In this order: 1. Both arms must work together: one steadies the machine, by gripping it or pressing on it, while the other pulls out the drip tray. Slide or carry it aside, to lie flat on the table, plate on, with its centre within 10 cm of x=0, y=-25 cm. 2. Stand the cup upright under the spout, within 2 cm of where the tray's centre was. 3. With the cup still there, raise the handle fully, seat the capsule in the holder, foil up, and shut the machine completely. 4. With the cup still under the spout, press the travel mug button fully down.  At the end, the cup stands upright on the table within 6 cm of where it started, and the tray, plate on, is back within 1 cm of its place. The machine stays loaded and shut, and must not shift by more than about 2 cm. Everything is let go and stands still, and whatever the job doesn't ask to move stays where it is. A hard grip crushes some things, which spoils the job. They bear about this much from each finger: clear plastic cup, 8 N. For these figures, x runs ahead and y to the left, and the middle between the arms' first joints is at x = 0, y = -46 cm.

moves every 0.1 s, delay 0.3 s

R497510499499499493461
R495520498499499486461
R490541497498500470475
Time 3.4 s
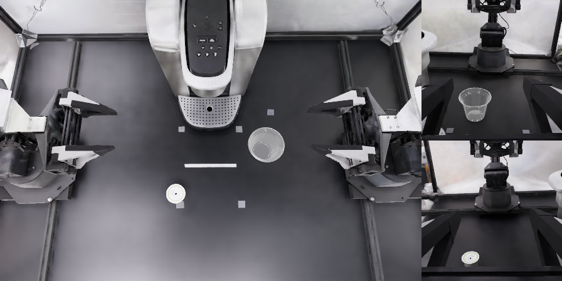C574 R540611290400491499499503600061 L457615290600496502502497400061

R487555496497501457494
R488561495500503451500
R492541497503504465500
R492541499509506463500
R491544501515509460500
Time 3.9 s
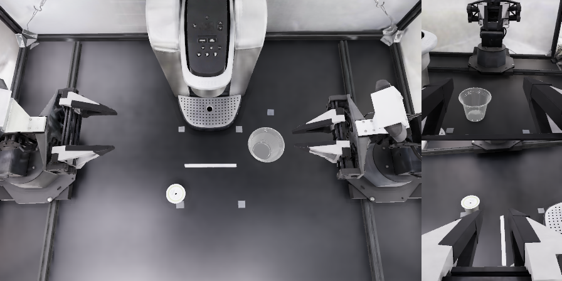C574 R537629289405532499501507600023 L457615290600496502502497400061

R491551500520512456500
R491546499522510465500
R491540500521509474500
R493532500515505486500
R495527499508502495500
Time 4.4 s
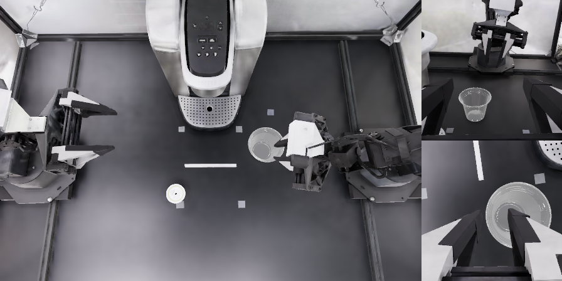C574 R535653289445581520514485598023 L457615290600496502502497400061

R496515499504501500500
R498507498
R500502499
hold
R500498499
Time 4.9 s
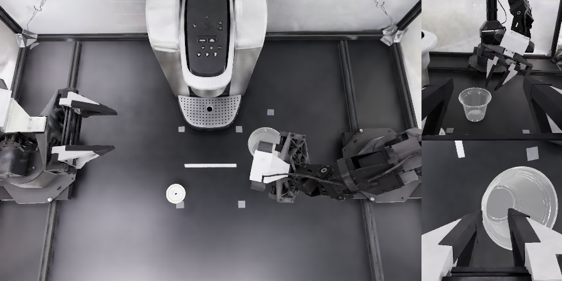C574 R533667290463585537516467593023 L457615290600496502502497400061

R501498499
R501498499
R500498498
R500498500
R500498500
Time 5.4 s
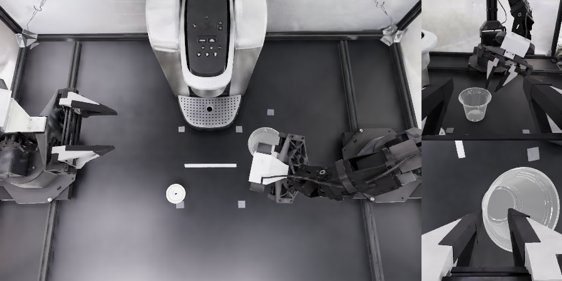C574 R532668289463585538516466593023 L457615290600496502502497400061

R500498500
hold
hold
hold
R500503500
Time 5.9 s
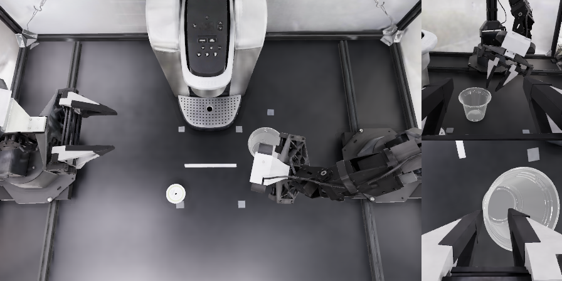C574 R533668289462585538516466593023 L457615290600496502502497400061

R500507500
R501515501
R501522502
R501524503
R500524505
R500521506
R500516507
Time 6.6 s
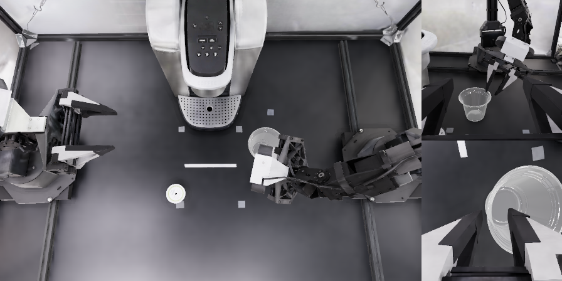C574 R533672289461584538517466593023 L457615290600496502502497400061

R500511507
R501507505
R501505505
R502503504
R501503504
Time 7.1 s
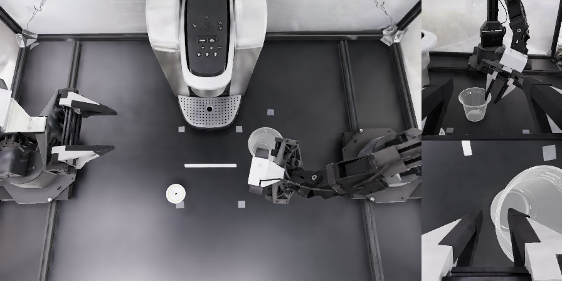C574 R532678290461584537515466593023 L457615290600496502502497400061

R501503504
R501503504
R501502504
R501501502
hold
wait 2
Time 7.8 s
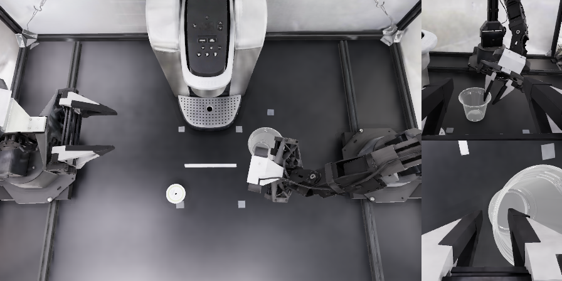C574 R532679291461584538516466593023 L457615290600496502502497400061

R500500500500499500484
R500500500499500500484
R500500500500500500493
hold
hold
hold
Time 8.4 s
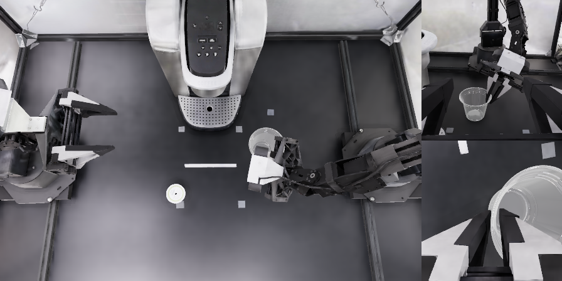C574 R532679291462585537516466593008 L457615290600496502502497400061

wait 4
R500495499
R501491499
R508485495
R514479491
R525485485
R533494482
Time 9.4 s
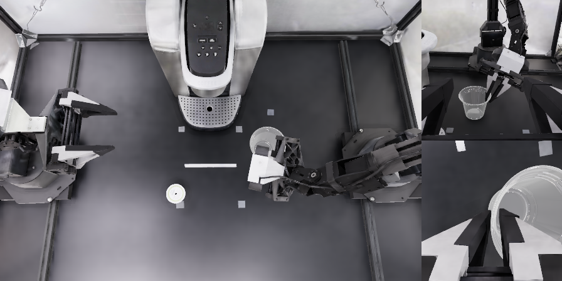C574 R533678291463585538517466592008 L457615290600496502502497400061

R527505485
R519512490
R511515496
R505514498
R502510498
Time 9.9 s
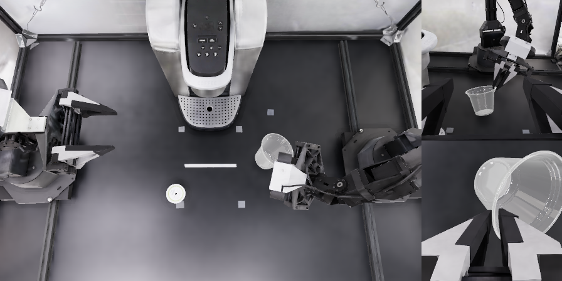C574 R543675286462584538517466593007 L457615290600496502502497400061

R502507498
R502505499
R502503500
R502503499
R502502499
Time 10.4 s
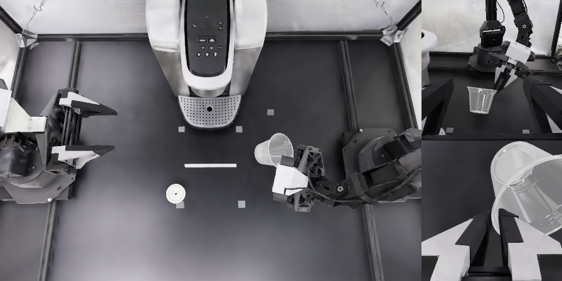C574 R544678285461584537517467593007 L457615290600496502502497400061

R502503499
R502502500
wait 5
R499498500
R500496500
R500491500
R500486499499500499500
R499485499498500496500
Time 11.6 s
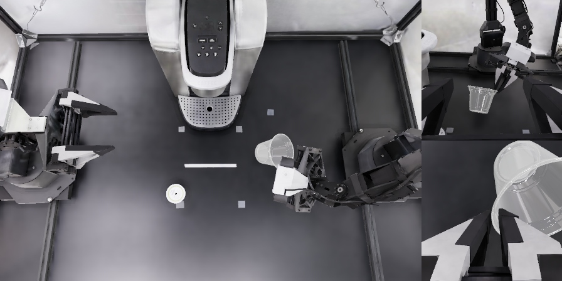C574 R545679285462584537516466593007 L457615290600496502502497400061

R497485498497501494500
R497487499496502489500
R497489499495502486500
R498492499494502483500
R499493498494502483500
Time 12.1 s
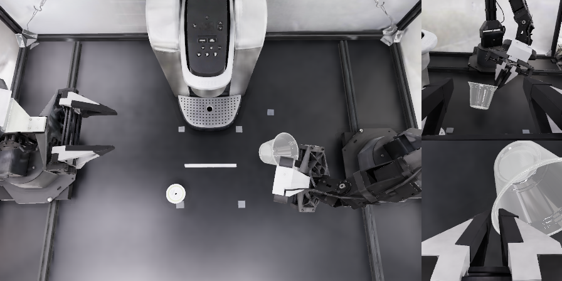C574 R547676285469588536512466593007 L457615290600496502502497400061

R498493498494503483500
R498493498494503482500
R499492498494502482500
R498492498494502483500
R497494498495502487500
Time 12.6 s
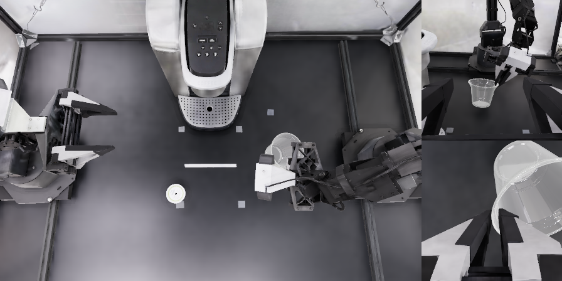C574 R549674284496595531503469595007 L457615290600496502502497400061

R496496498495502491500
R495501499497501496500
R495506500
R494507500
R495509501
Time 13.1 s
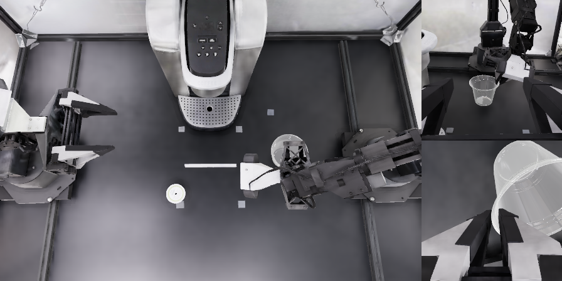C574 R551674284519595525497475597007 L457615290600496502502497400061

R497507501
R498505502
R498502503
R499501502
R499501502
